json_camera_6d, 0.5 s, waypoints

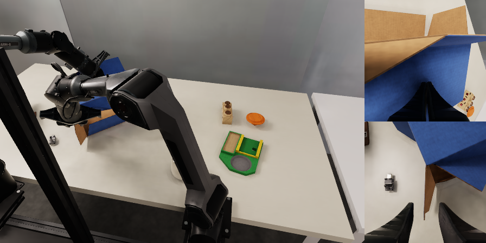R -339 3 792, -24 36 90, 96 -3 27, 32. L -280 -148 911, 44 39 81, 65 -76 1, 0. Camera 630, 1 -77 -64
{"right": {"position": [-0.339, 0.003, 0.792], "rotation": [-0.122, -0.934, 0.335, 0.962, -0.029, 0.270], "gripper": 0.032}, "left": {"position": [-0.280, -0.148, 0.911], "rotation": [-0.623, -0.520, 0.584, 0.648, -0.762, 0.013], "gripper": 0.000}}

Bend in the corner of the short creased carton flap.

{"right": {"position": [-0.342, 0.000, 0.792], "rotation": [-0.128, -0.939, 0.319, 0.958, -0.034, 0.284], "gripper": 0.000}, "left": {"position": [-0.279, -0.137, 0.912], "rotation": [-0.616, -0.511, 0.600, 0.661, -0.749, 0.041], "gripper": 0.000}}
